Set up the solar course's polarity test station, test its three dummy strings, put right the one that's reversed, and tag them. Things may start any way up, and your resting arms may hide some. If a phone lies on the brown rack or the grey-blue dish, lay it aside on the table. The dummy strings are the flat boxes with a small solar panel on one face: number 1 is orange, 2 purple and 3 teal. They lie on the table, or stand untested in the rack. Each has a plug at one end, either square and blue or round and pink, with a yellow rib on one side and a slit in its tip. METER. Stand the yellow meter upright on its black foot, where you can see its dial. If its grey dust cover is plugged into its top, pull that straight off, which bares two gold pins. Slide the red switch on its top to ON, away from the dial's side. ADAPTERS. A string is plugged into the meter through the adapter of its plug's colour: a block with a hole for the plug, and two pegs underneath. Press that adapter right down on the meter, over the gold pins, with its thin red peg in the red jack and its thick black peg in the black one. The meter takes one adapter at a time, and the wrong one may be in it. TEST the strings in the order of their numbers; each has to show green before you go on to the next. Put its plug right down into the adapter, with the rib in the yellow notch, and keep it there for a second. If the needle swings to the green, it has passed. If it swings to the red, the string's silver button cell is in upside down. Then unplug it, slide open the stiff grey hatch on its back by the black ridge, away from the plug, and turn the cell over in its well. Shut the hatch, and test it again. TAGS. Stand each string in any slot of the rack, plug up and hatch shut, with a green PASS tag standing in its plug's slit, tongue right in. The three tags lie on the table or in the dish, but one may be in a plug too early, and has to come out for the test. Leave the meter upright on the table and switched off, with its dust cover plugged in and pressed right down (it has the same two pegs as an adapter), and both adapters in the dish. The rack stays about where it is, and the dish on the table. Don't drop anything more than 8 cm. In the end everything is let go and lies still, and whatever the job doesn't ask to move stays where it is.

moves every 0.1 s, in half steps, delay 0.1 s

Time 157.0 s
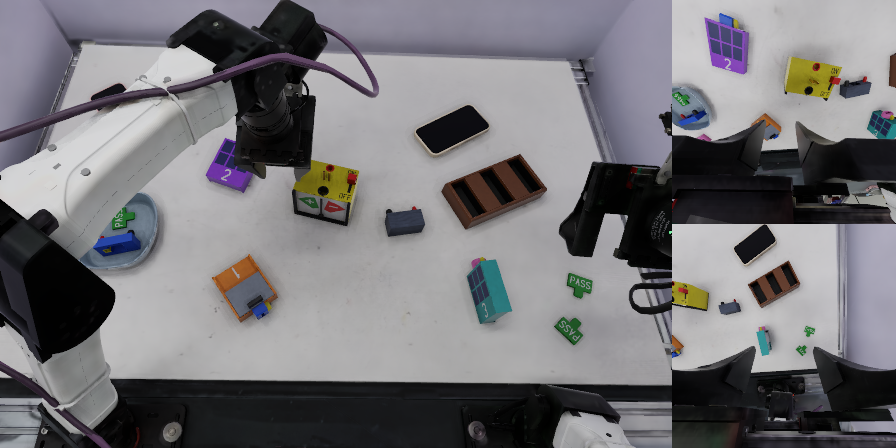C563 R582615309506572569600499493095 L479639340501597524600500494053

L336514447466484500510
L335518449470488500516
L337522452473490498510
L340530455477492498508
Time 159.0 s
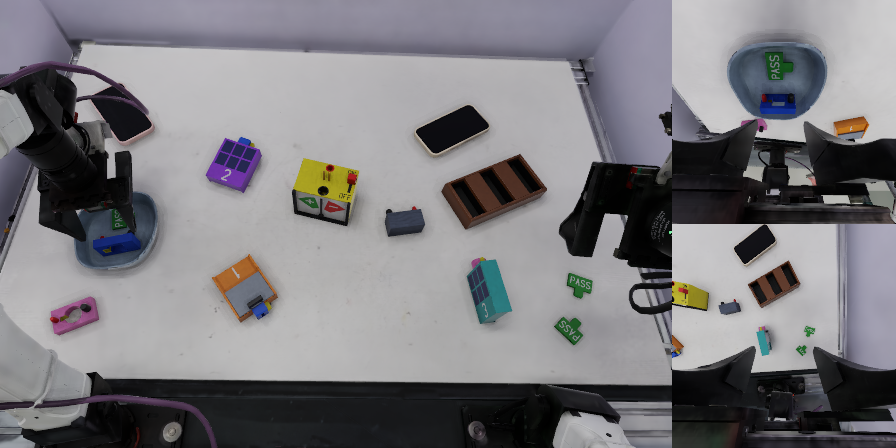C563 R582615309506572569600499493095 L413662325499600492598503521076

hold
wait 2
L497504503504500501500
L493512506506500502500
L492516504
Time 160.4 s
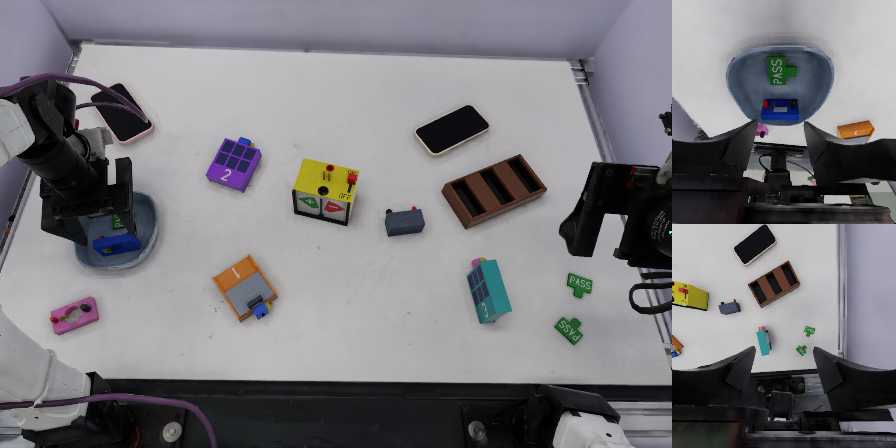C563 R582615309506572569600499493095 L412665325499600494598502521076

L499536508
L499538508
L500542506
L499540502498500499500
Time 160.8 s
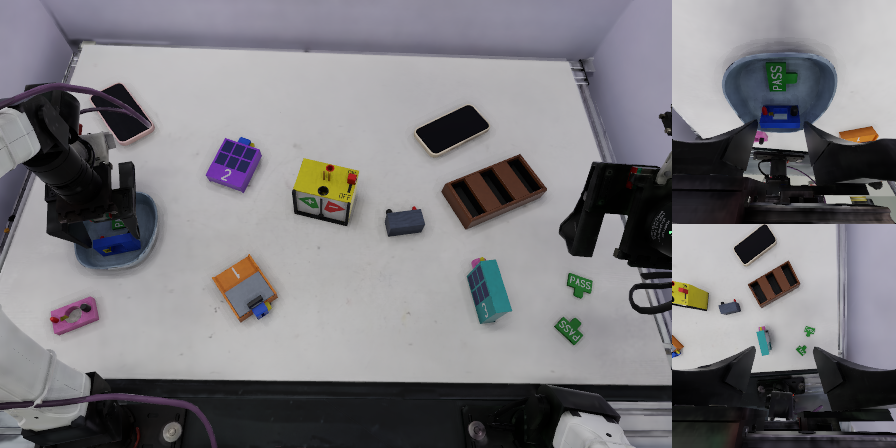C563 R582615309506572569600499493095 L412669326499600496598502521076

L501538496496500500500
L501528498
L500520500
L499512502
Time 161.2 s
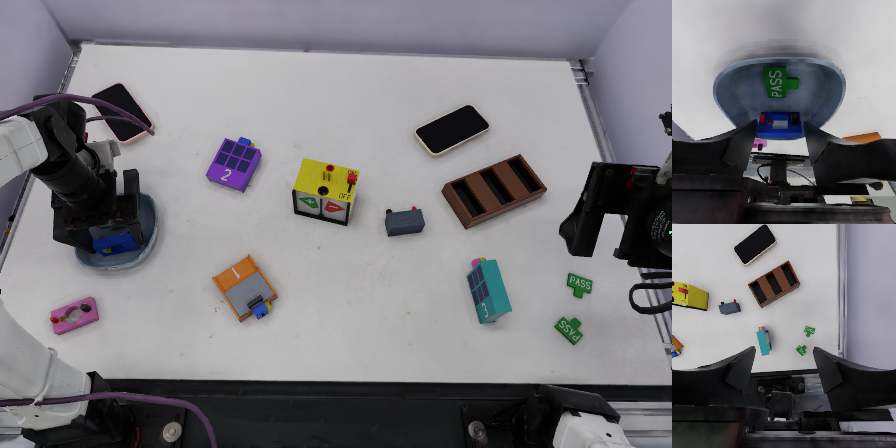C563 R582615309506572569600499493095 L412673325499600495598502520076

L499512502
L500510500
L500510500
L500506500
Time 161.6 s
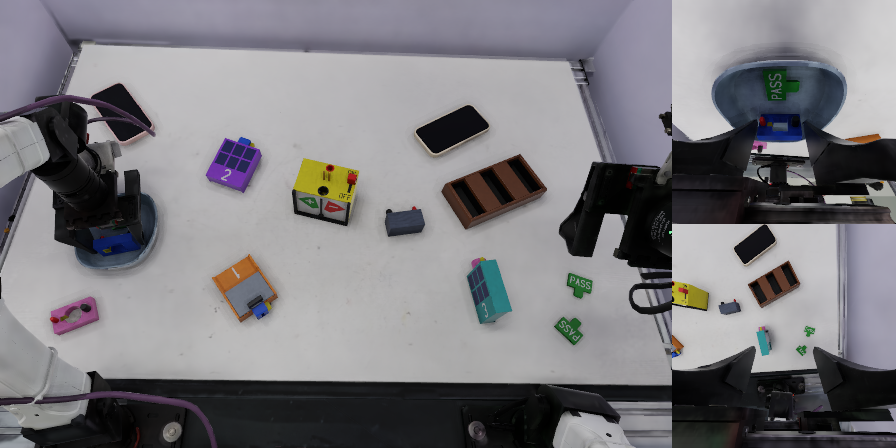C563 R582615309506572569600499493095 L412674325499600495598502520076

hold
L500498500500500500460
L500498500500500500460
L500498500500500500460
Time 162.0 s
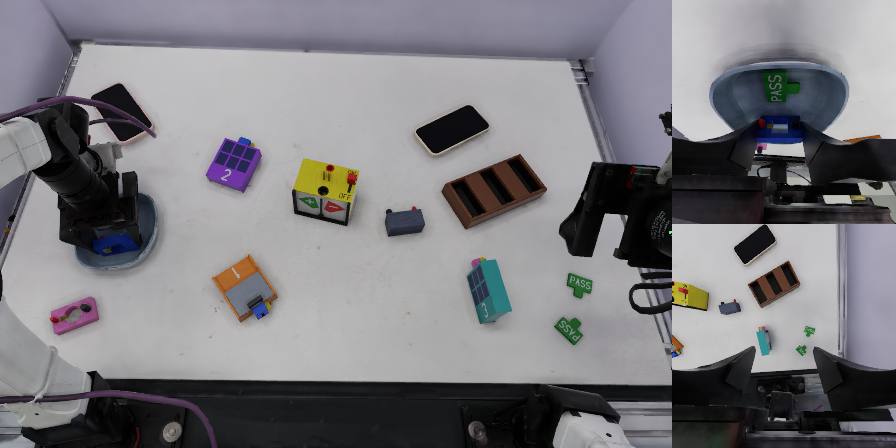C563 R582615309506572569600499493095 L412675325499600494598502520064

L500498500500500500460
L500498500500500500460
L500498500500500500460
hold
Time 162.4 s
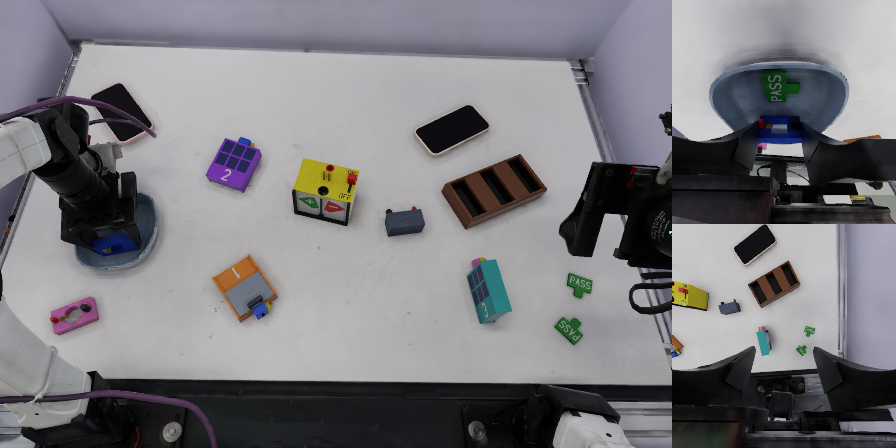C563 R582615309506572569600499493095 L412675325499600494598502520062

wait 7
R478500507496504522500 L501490496498500499490
R459498512490508543500 L503480493496500499490
R437492532480518571488 L504468491
R422482550470526591488 L501456492496500499490
R416478565460534602483 L501442496
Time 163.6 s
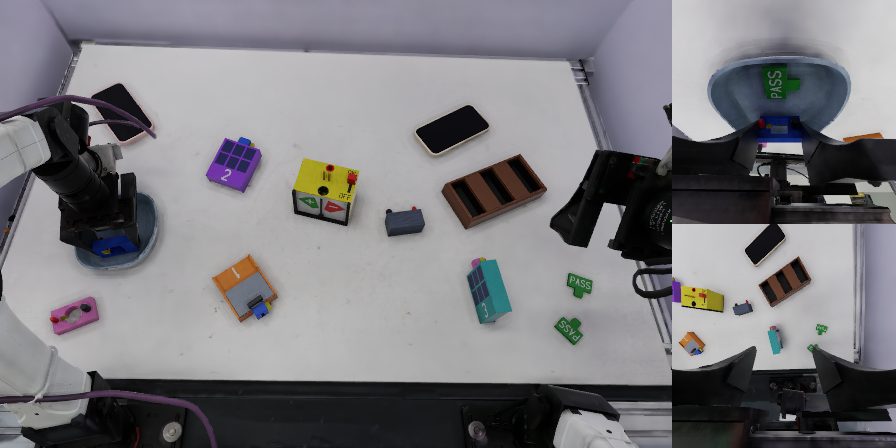C563 R577614311496575566598516488088 L412674324499600492598502520062

R411476567451538608491 L501430498
R413472566444542605486 L509414510509488510490
R415464562440546603491 L518402520519478518490
R420464566433548599488 L560392544541468526490
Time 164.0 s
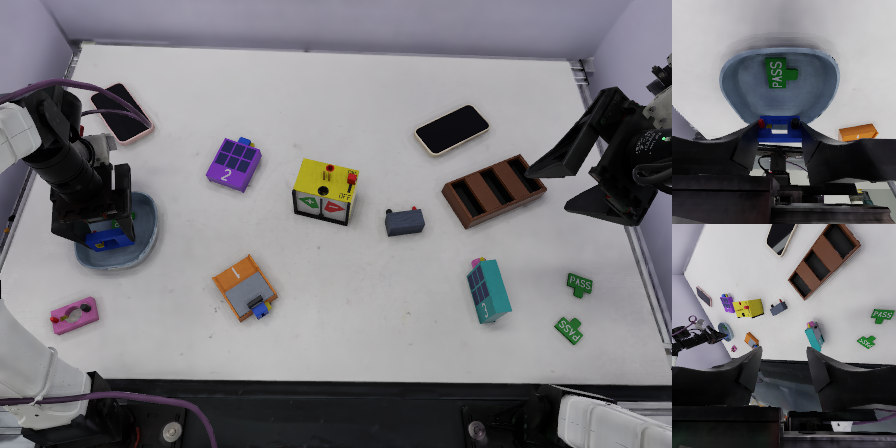C563 R567612325469581549578551464071 L412667325499600492597503522062

R422468565427548597494 L599388567563464532490
R425474568421548592488 L633392578579460528490
R427476569417548591491 L647400587591456519490
R430482574413546585493 L648414590599452505490
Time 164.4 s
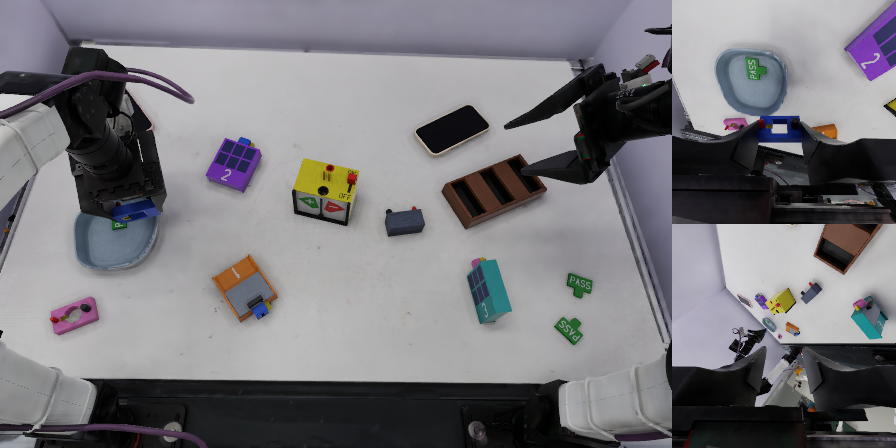C563 R559611339446577534541559431057 L430652333486597517595508531062

R429486576409544583500 L648422590601450493490
R429496576407540576500 L654422592603452475490
R430506574407538572500 L659410596609454460490
R430518568420532560500 L663400595612456441490
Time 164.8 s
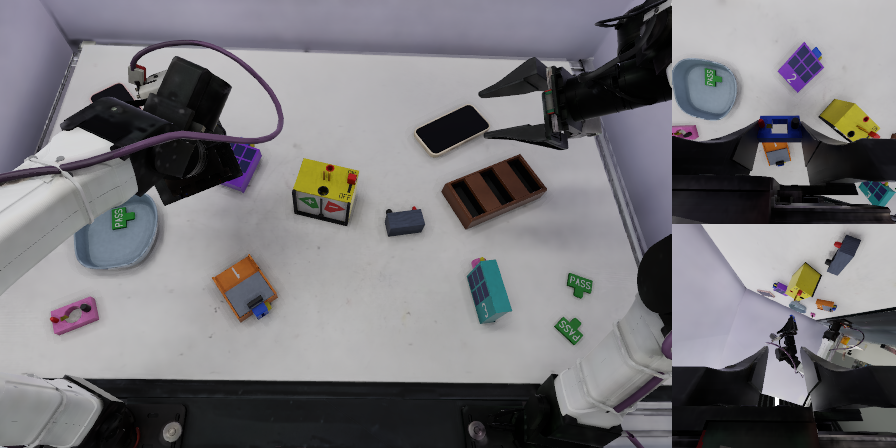C563 R552614354427566519507535407054 L457644342483583552590492542062

R430524561435526548500 L666390592613458427490
R437520536456516533500 L666386588606462411490
R446514518474508524500 L665388583601466401490
R464504504483504517500 L660406575589474393490
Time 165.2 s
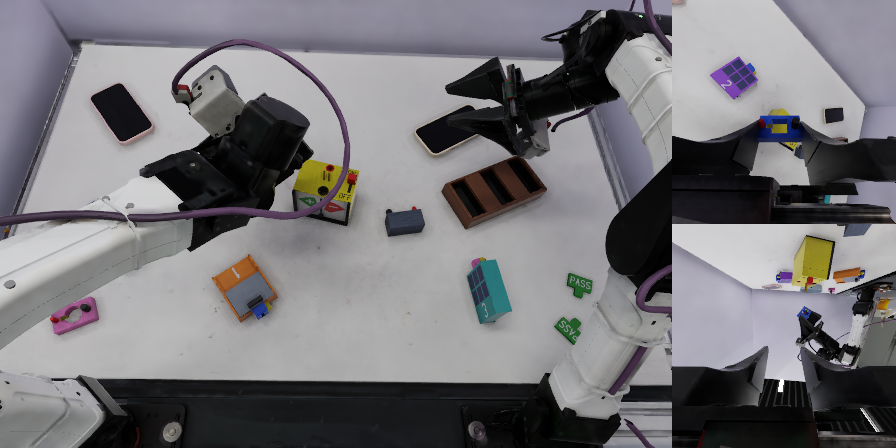C563 R543621363418556510492507401054 L484634353496556583577449538062

R479502499486502514500 L653416564580480389490
R488494498489502511500 L642426555567486389490
R491494495491500512500 L633428550559490388490
R491494495491500512500 L614432543548492400490
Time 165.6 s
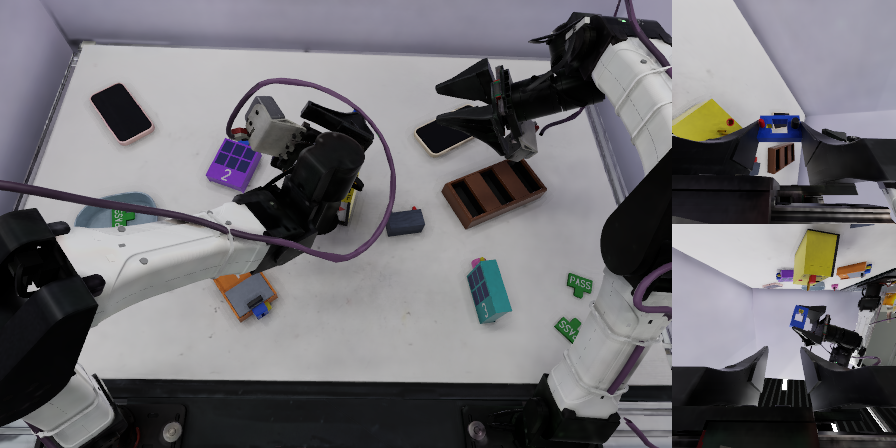C563 R541622364417555510491504400054 L509633361508529595546414522062

R492494493491500512500 L603426539540496410490
R492496493490500509500 L575426528532496431490
R494500493491500507500 L552436522524496447490
R496504494492500504500 L526446512518496464490
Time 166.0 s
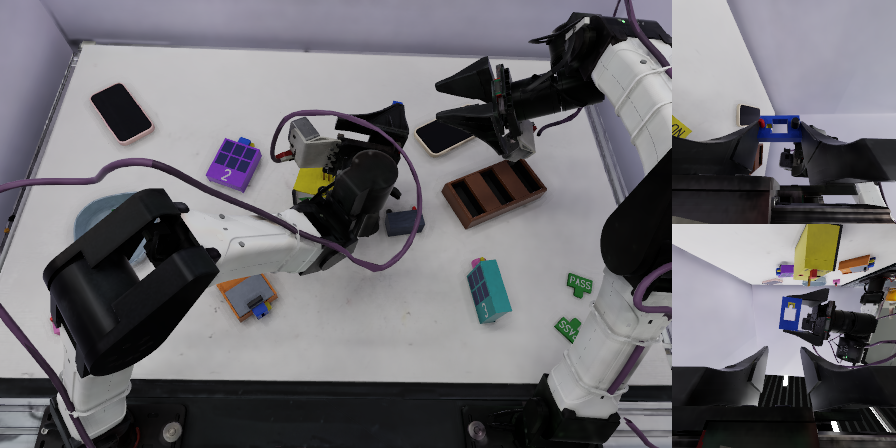C563 R540621364415552510491503400054 L525632367514513598517402510062

R498506495 L512454507514496475490
R499508497 L503460503511496481490
R501506498 L504460501511498483490
L504464501510498485490
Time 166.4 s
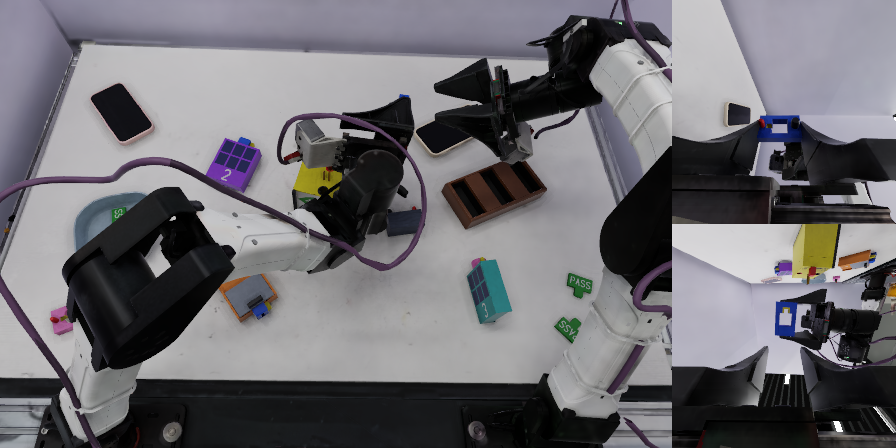C563 R540621364414551508490501400054 L527630368514509599510401508062

L504466501509498486490
L504470501507498488490
L504478501505498491490
L502490501
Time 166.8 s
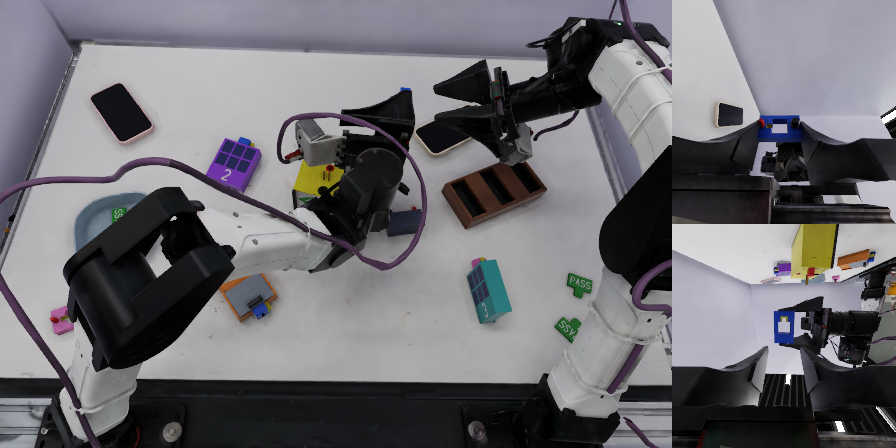C563 R540622363414551508491499400054 L527626368514505599505400504062

hold
L500506500
L500506500
L501504498
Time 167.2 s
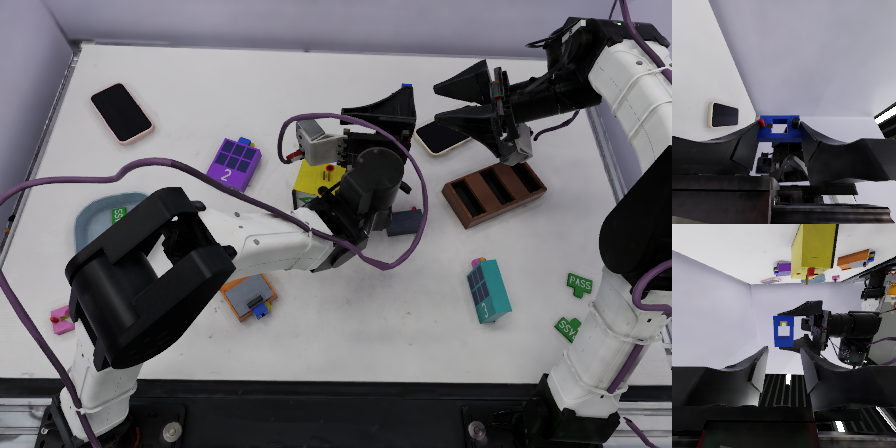C563 R540622363414551508491499400054 L528624368513503599502400503062

L501504498
L500504500
L500504500
L500506500
L500504500
L500504500
R486502510504500500500 L500504500
R470504519506502500500 L500504500
R457510518506502500500 L500504500
R451514516 L500504500
R457514512
R468506511506502500500
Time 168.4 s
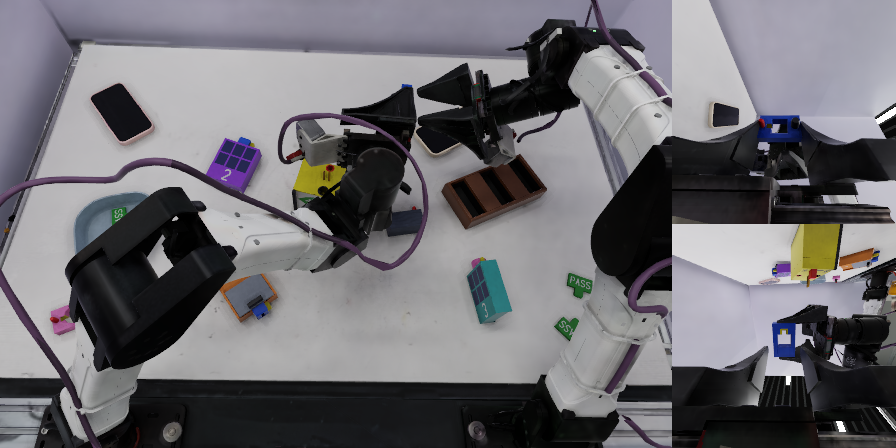C563 R533625364414550506492498400054 L528625368513504599503400503062

R474502507507502498500
R478500502507500498500
R485498501507500498500
R491494501507502498500
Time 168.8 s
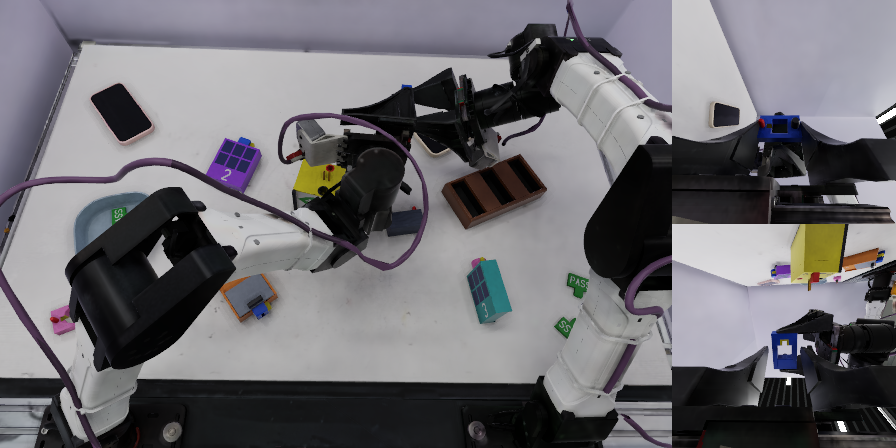C563 R529627365414550505492497400054 L528625368513504599503400503062

R499490504507502498500
R501490503507502498500
R501486503507502498500
R501486503507502498500
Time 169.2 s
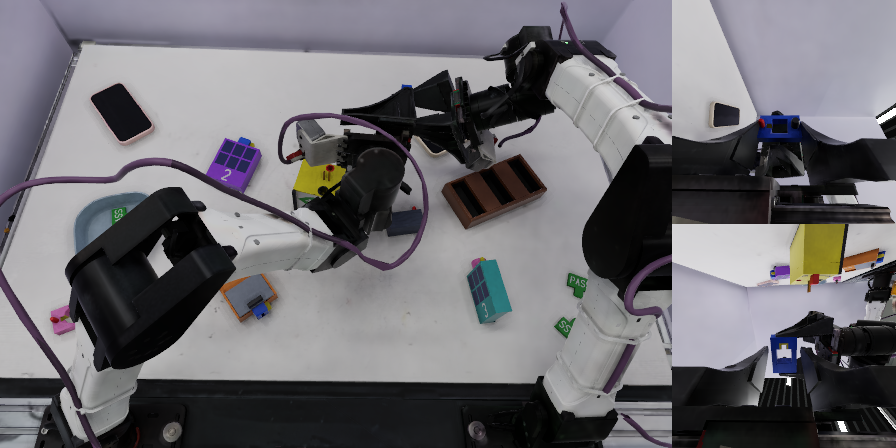C563 R528628365414550505492497400054 L528625368513504599503400503062

R502486501507502498500
R501486498507502498500
R501486498504500500460
R500490500504500500460
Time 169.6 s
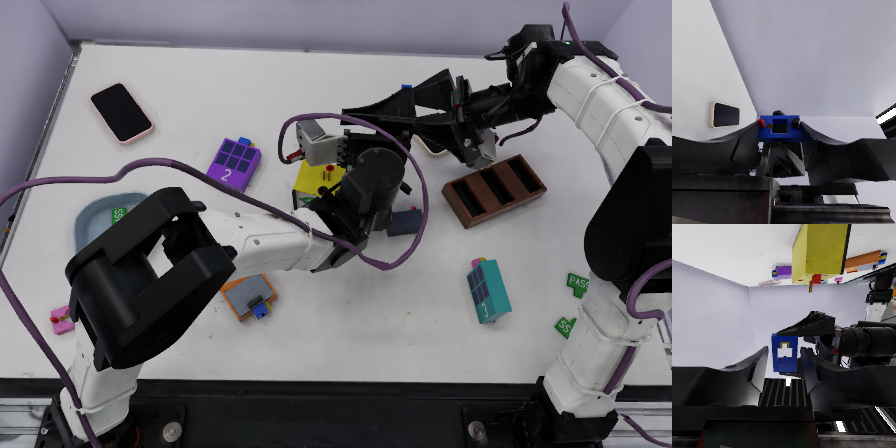C563 R528627365414551507491499400048 L528625368513504599503400503062

R499498502502500501460
R498498499500500500464
R498498499502498501463
R500498500500498500463
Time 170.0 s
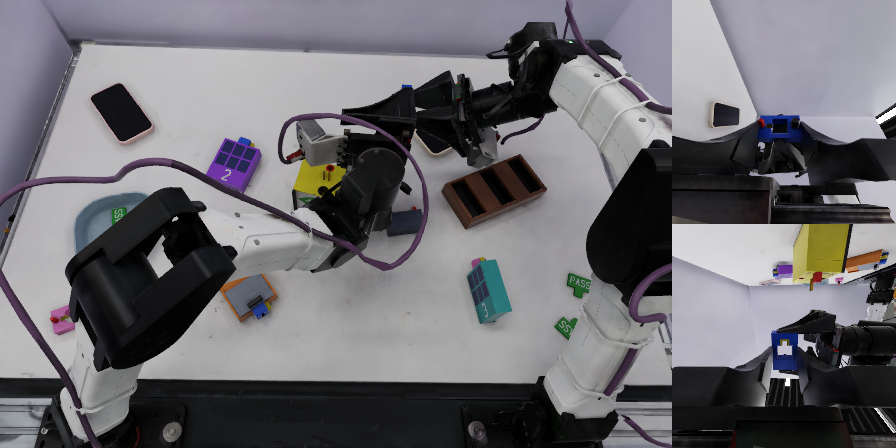C563 R528627365414551508491500400037 L528625368513504599503400503062

hold
hold
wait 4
L500504500
L500506500
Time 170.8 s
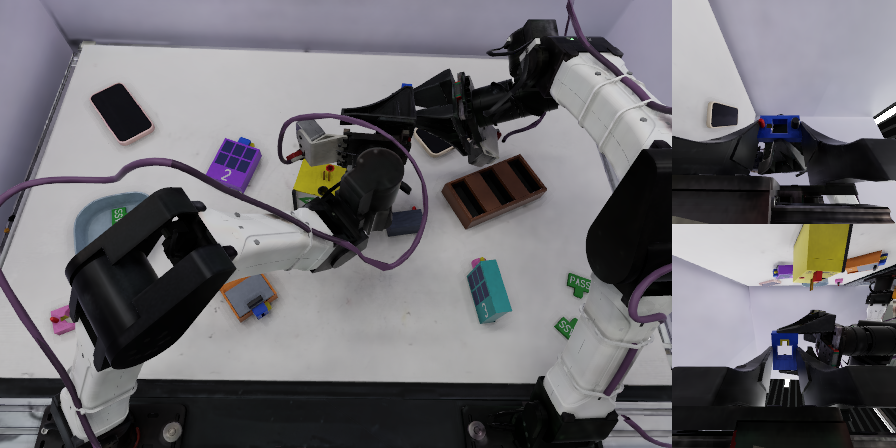C563 R528626365415552508491500400037 L528624368513503599502400503062

L500506500
L500506500
L500506500
L500506500
L500506500
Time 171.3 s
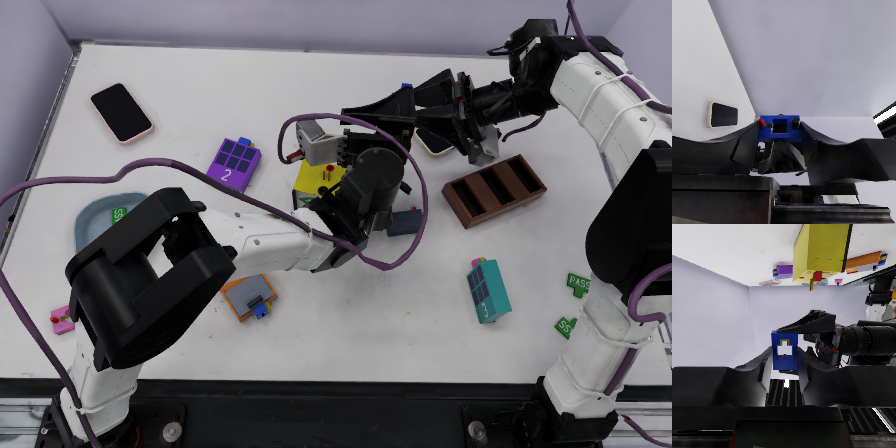C563 R528626365415552508491500400037 L528624368513503599502400503062

L500504500
hold
hold
hold
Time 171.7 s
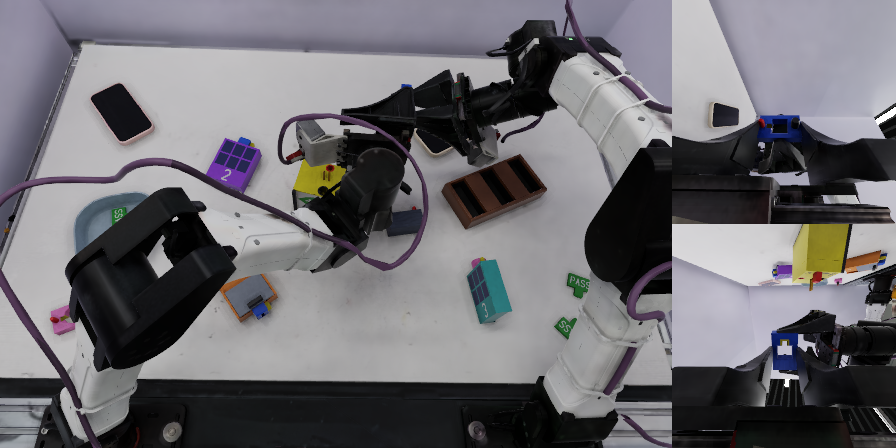C563 R528626365414551507492500400037 L528625368513503599503400503062

L500502500499502502516
L500502500499502502516
L500502500499502502516
L501494498
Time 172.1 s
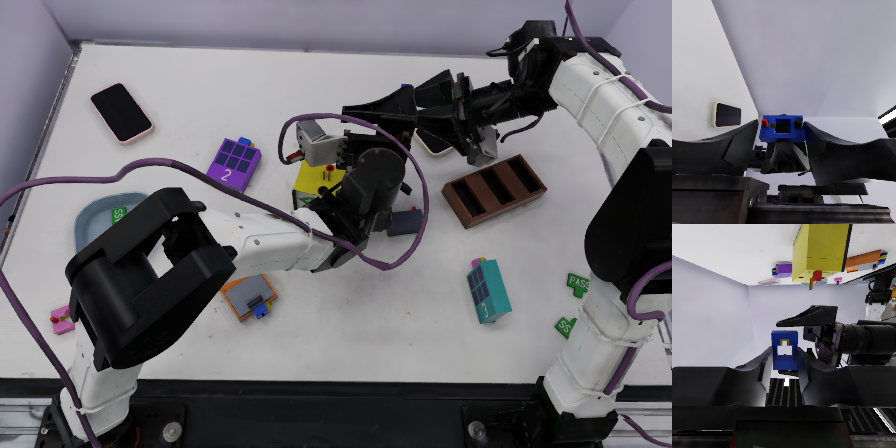C563 R528626365414551507492500400037 L528626368513505599504400504076

L501492498
L501492498
L501490498
L501492498
L501492498
L498490499504498495500
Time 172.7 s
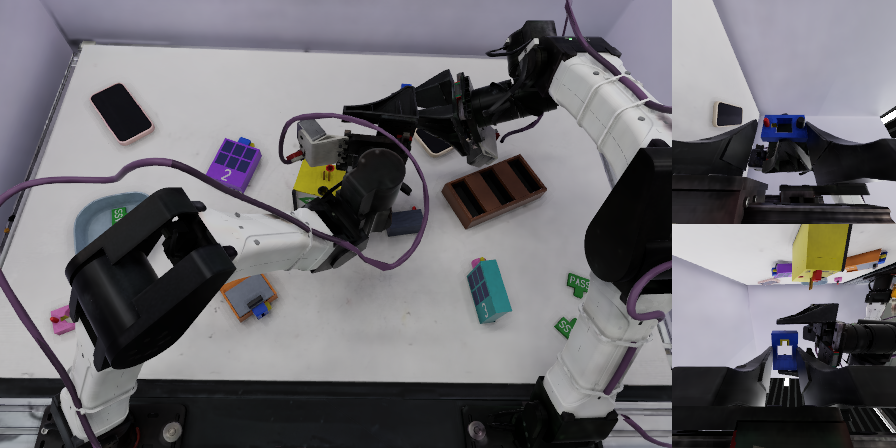C563 R528626365414550507492500400037 L528626368514505599505400505077

L496488500504496495500
L493488485504496495500
L488490470502494494500
L487494448501494498500
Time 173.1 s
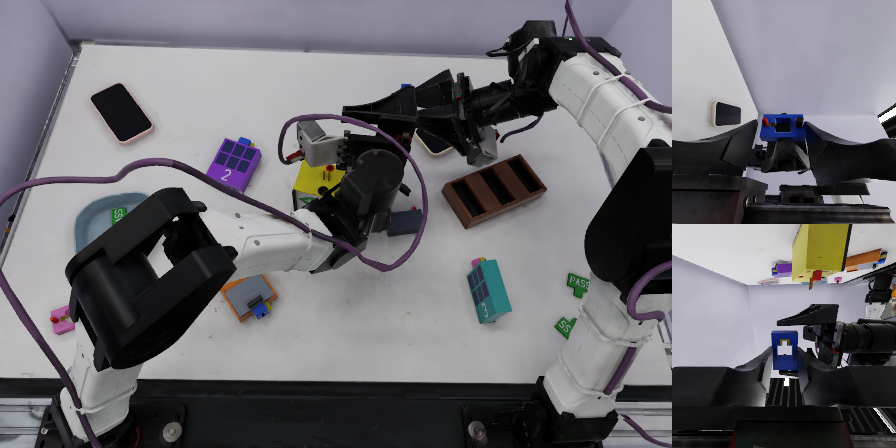C563 R528626365414551507492500400037 L528626367514504599504400503077

L487492431499494502500
L477500414495496519500
L463508409493498536500
R500502500500502500490 L411512418487498563500
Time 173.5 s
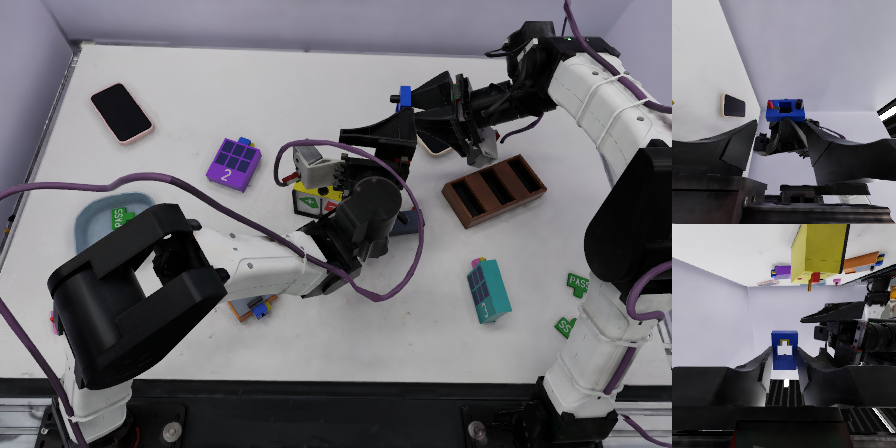C563 R528627364414551506493500400037 L527628357515506599508400505078

R501506498501500496490 L366502431483496585500
R501512481506494483490 L328490446477496596500
R501518464513488471490 L312484460474500599500
R498520442526474448490 L310496472467504599500
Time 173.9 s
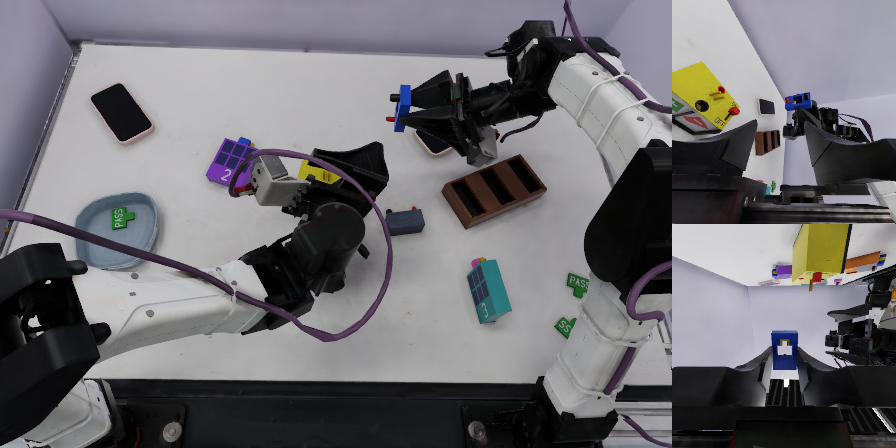C563 R528627365415552507492501400037 L509627344513517598541410511078

R493518423537464430490 L309518473460510602500
R485508413548450418490 L318530472454516600500
R486498418557444410490 L321532471451522597500
R490496434560438407490 L326522473450526588500
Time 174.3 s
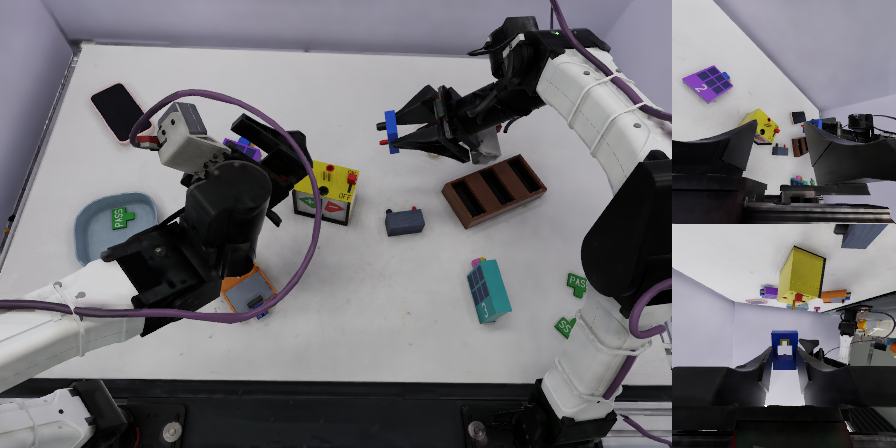C563 R523630355430572502511514402037 L480621342504532595572434519078

R498500448562438408490 L333506478450530577500
R504504465560436407490 L345480487455528564500
R508506478558436407490 L352468491461528554500
R510500495559434405490 L369468496467522541500
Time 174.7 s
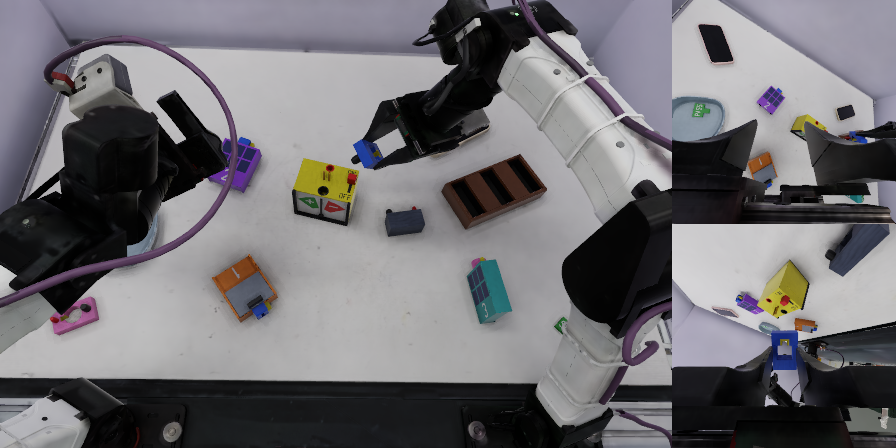C563 R514629346459591507548528417037 L451621342495551586591467525078

R509506510557434404490 L386470498473518533500
R501524530554436401490 L416472503482512521500
R497532544552438400490 L439474509489504513500
R483540558551444408490 L467484507493502508500
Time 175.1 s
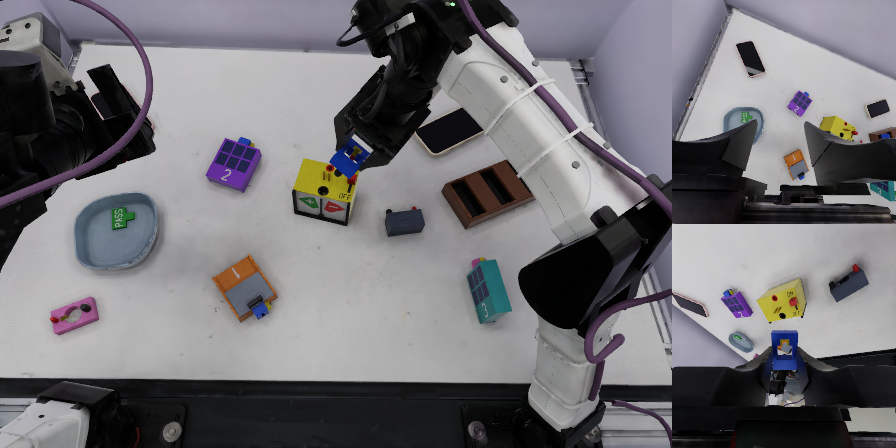C563 R506628344487596525581525447037 L431616342490559580595483524078

R472542564551450416490 L485486505
R478552560541466441490 L494486504
R483556558534480461490 L495482507
R511548538521492472490 L495480509
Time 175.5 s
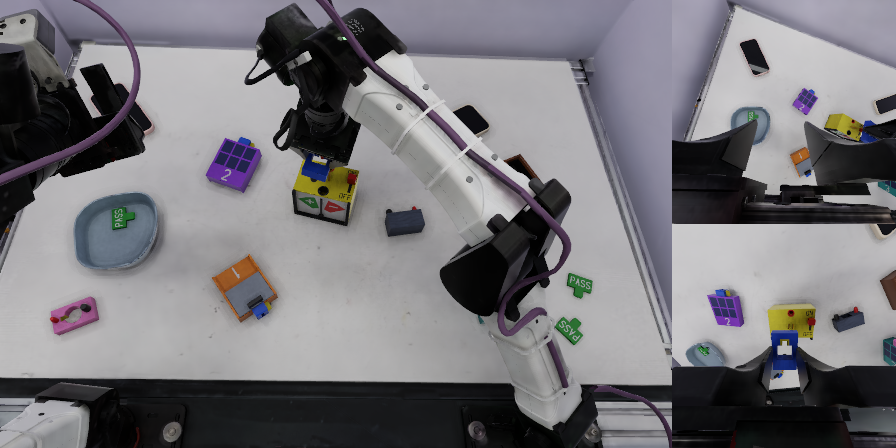C563 R494638348504591541596507473037 L429617342490562578596487523078

R527536531517498478490 L493480508
R529514526515500482490 L493482508
R528496523516500485490 L494490504
R524472528521500489490 L496498500
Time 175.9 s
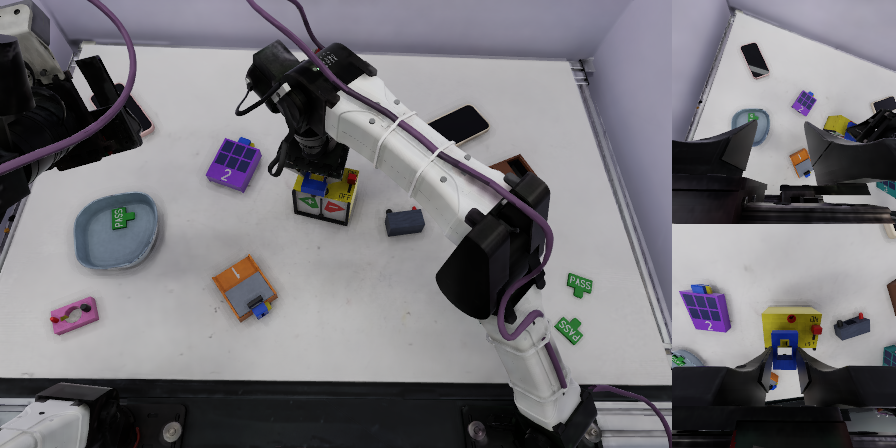C563 R494648348509591540597501476038 L428615343490561579596486523078

R525472524519500488490
R526472522518500487490
R526470521517500489490
R525472520517500489490
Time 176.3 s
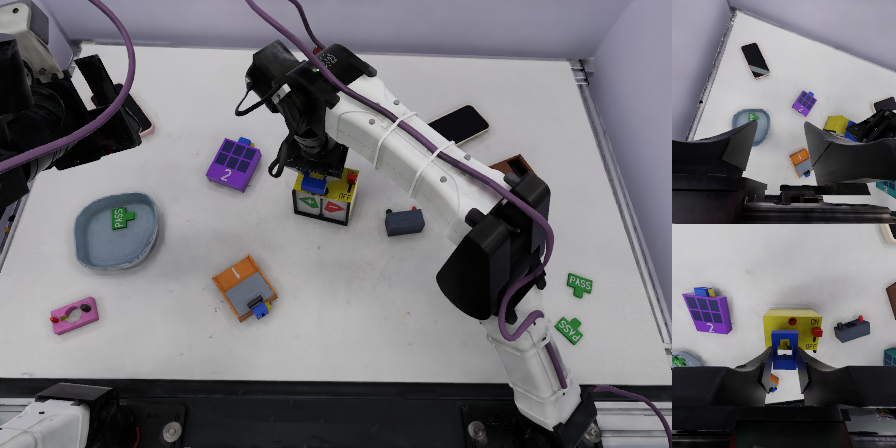C563 R494648349510590542597500477038 L428615343490561579596486523078

R520474516514502492490
R514478514511502493490
R509490510506502496490
R504498506
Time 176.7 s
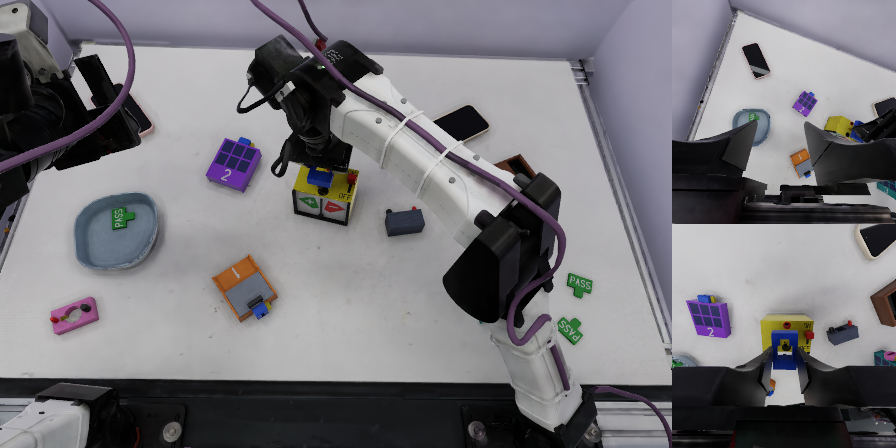C563 R497645351513587547597498477038 L428615343489561578596487524078

hold
hold
hold
hold
